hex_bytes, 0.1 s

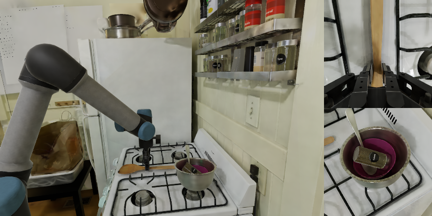R -97 491 797, 0 99 -14, 2 -14 -99, 18. Camera 517, -1 22 98, 100 4 0

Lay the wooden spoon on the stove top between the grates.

800800800800800800EFA
